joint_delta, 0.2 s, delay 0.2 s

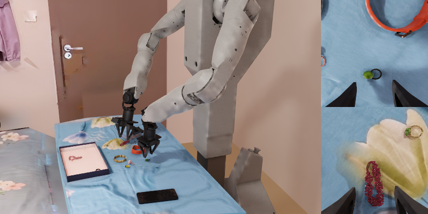R joints -36 -47 85 93 -75 -38 -25, 445 -147 41, 24 17 -95, 56 -83 0, 51. L joints 49 39 -102 -94 63 52 -12, 385 78 37, 5 -9 -99, -89 -46 0, 45. Torso joints -132. Base. Camera 885 1667 885, -31 -89 -34, -94 33 0

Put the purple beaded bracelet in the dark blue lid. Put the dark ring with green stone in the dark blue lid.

R497508516481508518509497 L482492522525460493523502 B500500500
